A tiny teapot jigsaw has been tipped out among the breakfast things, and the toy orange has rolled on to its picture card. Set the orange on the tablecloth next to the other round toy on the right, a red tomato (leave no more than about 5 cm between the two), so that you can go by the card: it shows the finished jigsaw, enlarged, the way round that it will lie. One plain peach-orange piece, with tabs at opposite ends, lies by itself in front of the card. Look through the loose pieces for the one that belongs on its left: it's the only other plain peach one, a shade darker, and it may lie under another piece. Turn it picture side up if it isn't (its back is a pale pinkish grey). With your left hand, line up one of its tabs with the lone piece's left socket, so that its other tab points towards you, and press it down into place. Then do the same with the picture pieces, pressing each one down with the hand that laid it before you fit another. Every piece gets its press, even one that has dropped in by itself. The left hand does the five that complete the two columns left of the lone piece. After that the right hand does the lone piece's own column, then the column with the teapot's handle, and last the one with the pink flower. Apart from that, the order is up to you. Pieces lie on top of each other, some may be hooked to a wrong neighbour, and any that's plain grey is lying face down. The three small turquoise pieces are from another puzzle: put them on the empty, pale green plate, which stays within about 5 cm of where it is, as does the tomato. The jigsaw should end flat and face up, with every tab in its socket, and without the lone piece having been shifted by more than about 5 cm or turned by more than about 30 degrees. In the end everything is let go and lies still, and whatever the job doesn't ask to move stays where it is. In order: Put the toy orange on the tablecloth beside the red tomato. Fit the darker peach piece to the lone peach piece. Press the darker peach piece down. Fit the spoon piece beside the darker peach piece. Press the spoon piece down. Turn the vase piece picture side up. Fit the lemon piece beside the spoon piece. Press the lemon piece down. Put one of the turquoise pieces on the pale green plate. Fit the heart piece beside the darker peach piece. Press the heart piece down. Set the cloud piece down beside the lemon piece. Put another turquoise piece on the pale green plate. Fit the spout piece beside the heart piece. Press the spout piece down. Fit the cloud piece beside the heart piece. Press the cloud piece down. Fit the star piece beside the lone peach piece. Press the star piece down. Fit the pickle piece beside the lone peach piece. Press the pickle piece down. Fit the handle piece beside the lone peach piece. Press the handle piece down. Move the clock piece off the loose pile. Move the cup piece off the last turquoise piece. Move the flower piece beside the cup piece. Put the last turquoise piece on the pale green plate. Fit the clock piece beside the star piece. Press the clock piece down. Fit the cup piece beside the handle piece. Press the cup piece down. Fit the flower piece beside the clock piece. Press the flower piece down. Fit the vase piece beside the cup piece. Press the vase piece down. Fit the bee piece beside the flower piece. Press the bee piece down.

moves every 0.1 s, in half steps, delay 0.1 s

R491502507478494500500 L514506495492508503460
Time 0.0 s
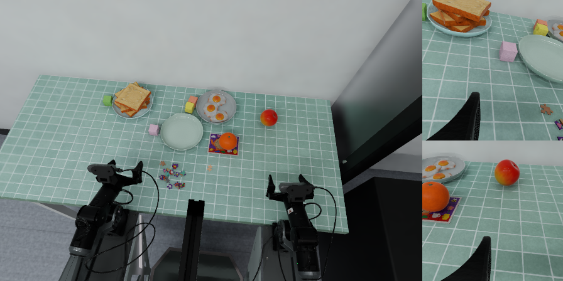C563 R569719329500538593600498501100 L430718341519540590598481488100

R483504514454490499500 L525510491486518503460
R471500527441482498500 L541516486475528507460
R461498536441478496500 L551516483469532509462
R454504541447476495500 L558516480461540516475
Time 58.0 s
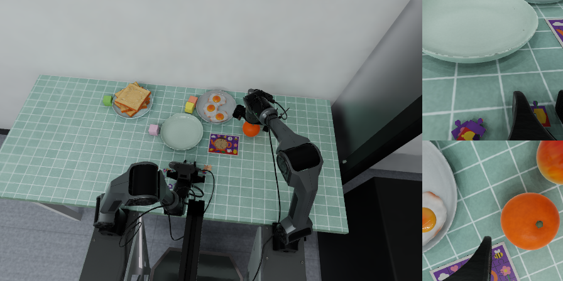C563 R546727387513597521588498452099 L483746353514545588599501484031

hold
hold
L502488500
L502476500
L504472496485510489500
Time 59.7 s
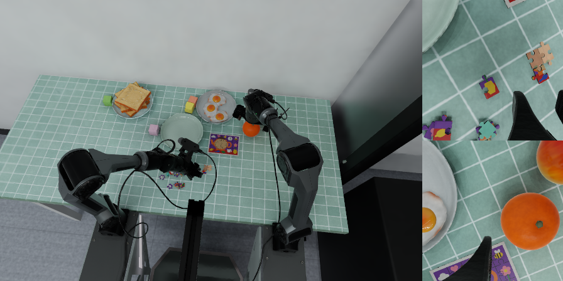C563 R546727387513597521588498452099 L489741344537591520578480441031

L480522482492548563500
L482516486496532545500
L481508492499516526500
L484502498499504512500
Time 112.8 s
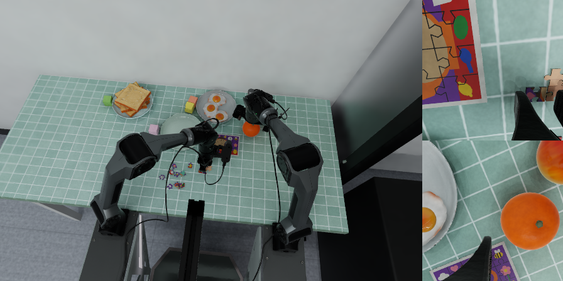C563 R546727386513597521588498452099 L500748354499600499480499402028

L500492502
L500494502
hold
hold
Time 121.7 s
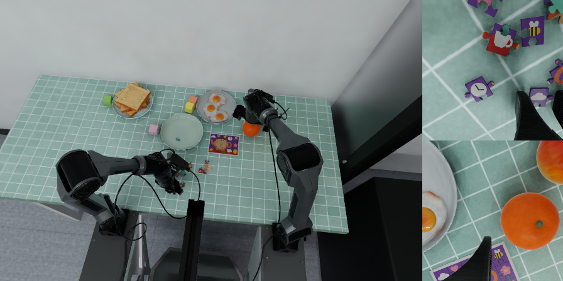C563 R546727386513597521588498452099 L464750327500600500579500438026

L500502498500500500492
L500502500500500500492
L498502500500500502495
L498502498
hold
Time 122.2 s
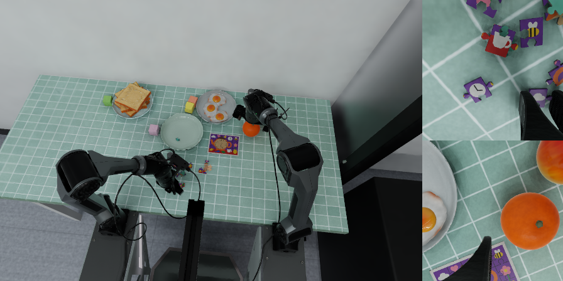C563 R546727386513597521588498452099 L464750327501600500579499439019

hold
L498498500
L498494500
L498482500
L498472500
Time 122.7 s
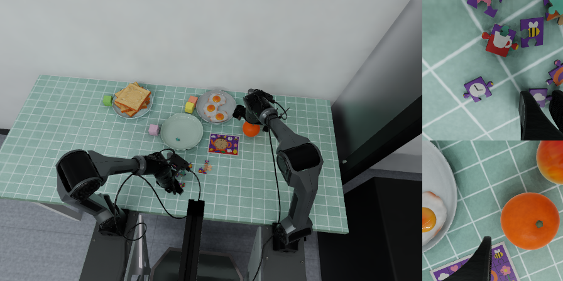C563 R546727386513597521588498452099 L464750327501600500579499439019

L500460500
L504450504
L506460503
L504472504
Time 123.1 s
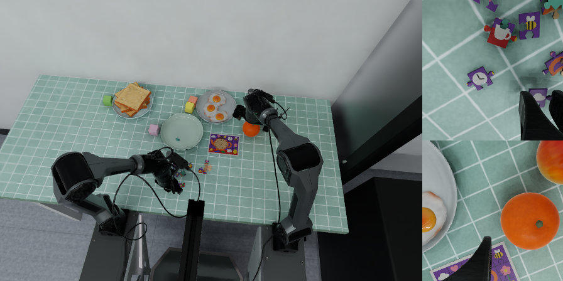C563 R546727386513597521588498452099 L463746327499600499579500439019

L504482504
L504484504
L506484503
L506484503
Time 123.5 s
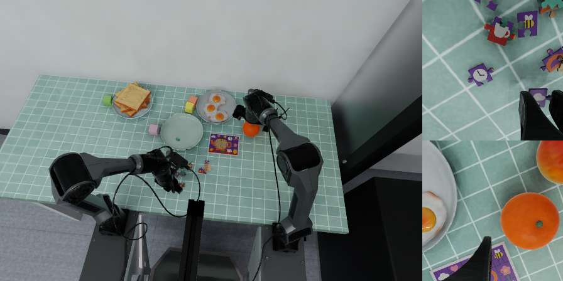C563 R546727386513597521588498452099 L463745327499600499579500439019

L504488504
L502494502
hold
hold
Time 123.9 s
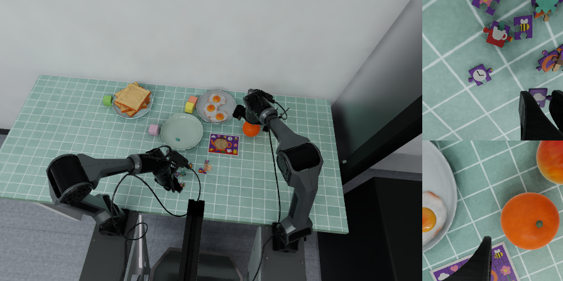C563 R546727386513597521588498452099 L464743327500600500579500439019

hold
L529494509500504498500
L558488518500508498500
L579488522500510500500
L556496515498508502500
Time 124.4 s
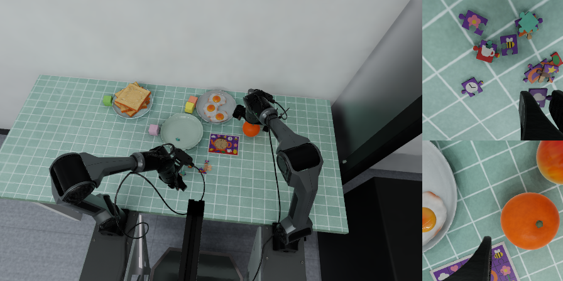C563 R546727386513597521588498452099 L468741329502600501578499437019

L552510513496506504500
L548520513496506504500
L552524513498506504500
L545524512498506502500
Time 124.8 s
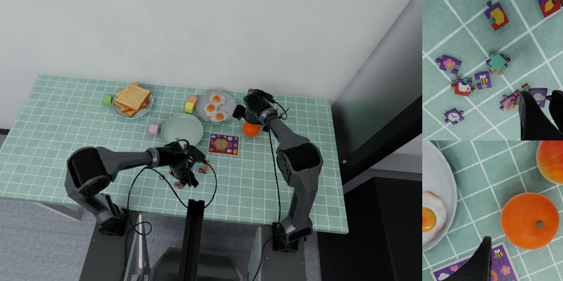C563 R546727386513597521588498452099 L480741333502600501575499434019

L537522510
L525518508
L514522503
L506526499
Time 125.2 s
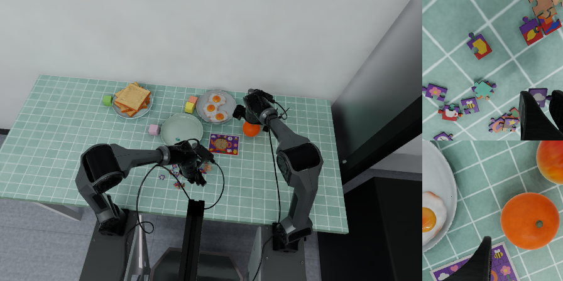C563 R546727386513597521588498452099 L485743334502600501574499432019

L502528498
L500528500
L500524500
L498526498
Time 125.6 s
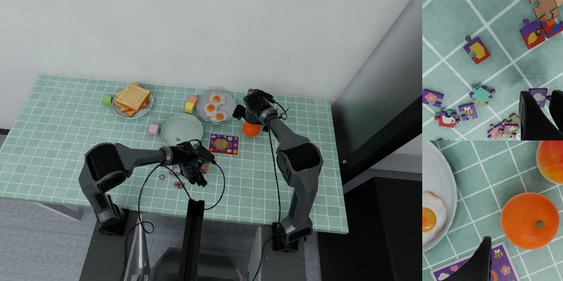C563 R546727386513597521588498452099 L486745334501600500573500432019

L498530498
L498526498
L498522498
L498516498
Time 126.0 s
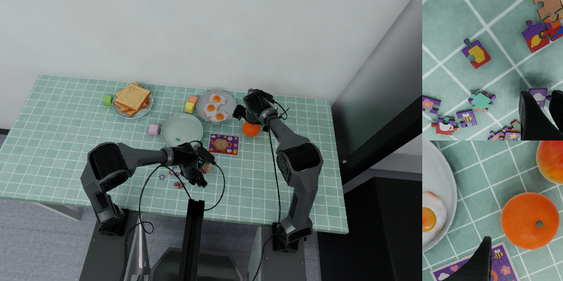C563 R546727386513597521588498452099 L486747335501600500573500432019

L496514498
L496514496
L496514496
L498512498
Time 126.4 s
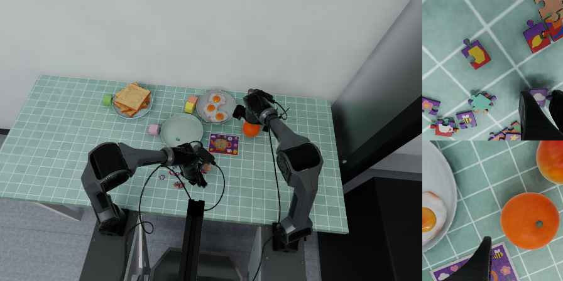C563 R546727386513597521588498452099 L486748334501600500573500432019

L498508500
hold
hold
hold
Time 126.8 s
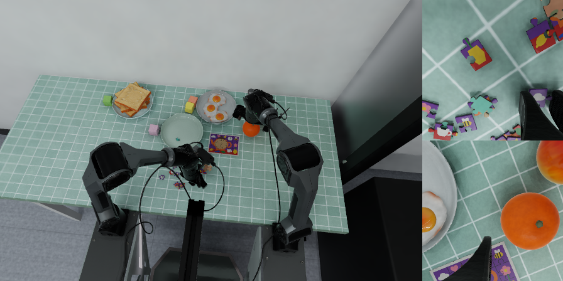C563 R546727386513597521588498452099 L486749334500600500573500432019

hold
L500500500500500500507
L500500498500500500507
L500500498500500500505
hold
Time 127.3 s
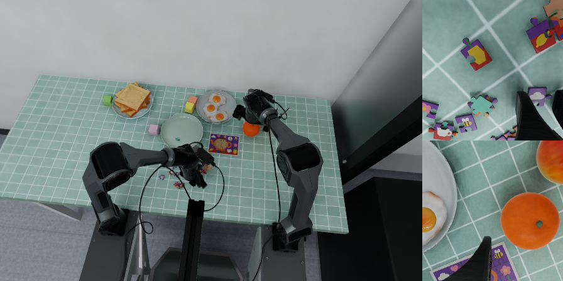C563 R546727386513597521588498452099 L485749334500600500573500432025

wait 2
L500496500
L500492500
L500482500
L500472500
L502462502
L502456502
L502464502
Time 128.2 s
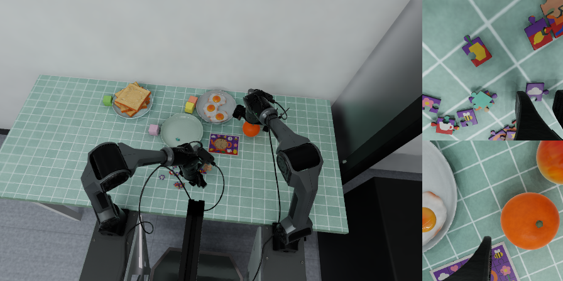C563 R546727386513597521588498452099 L485747334500600500573500432026

L502476502
L502484502
L502486502
L502486502
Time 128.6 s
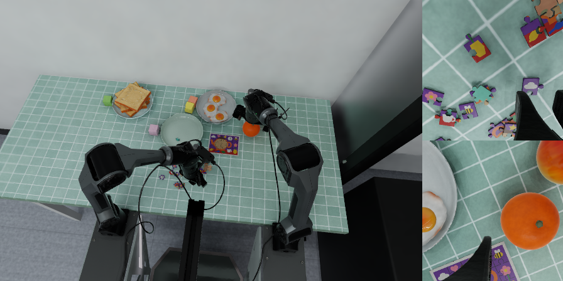C563 R546727386513597521588498452099 L485745334500600500573500432026

L502486502
L502488502
L502492502
L500496500
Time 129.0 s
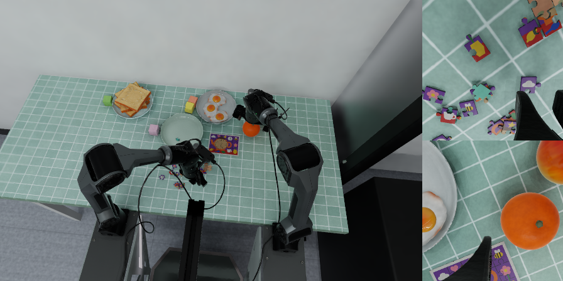C563 R546727386513597521588498452099 L486744334500600500573500432026

hold
hold
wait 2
L494498505500482500500
L491494509498464500500
